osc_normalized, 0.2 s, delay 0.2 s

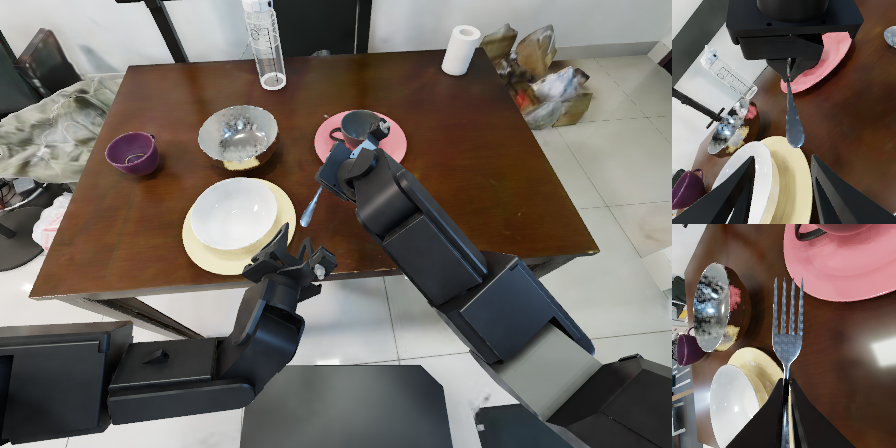R 572 39 111, 58 45 -68, -18 -74 -65, 5. L 444 93 113, 97 -13 -22, -24 -71 -66, 43. Base. Camera 218 26 548, 50 0 -87, 0 -100 0

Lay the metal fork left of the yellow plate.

[0.006, 0.035, 0.010, 0.027, 0.012, -0.034, 1.00, 0.000, 0.000, 0.000, 0.000, 0.000, 0.000, 0.12, 0.000, 0.000, 0.000]
